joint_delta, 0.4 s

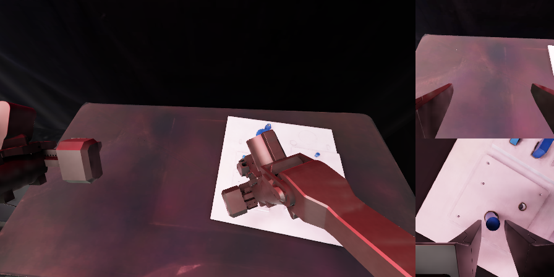R joints 21 98 66 -43 0 0, 336 -121 64, 26 10 -96, 36 -93 0, 25. L joints -1 69 73 -45 0 0, 348 246 273, 75 -2 -66, -1 -100 1, 86. Camera 185 -16 545, 56 4 -83, 3 -100 -3

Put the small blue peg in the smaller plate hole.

R473496539457493474505
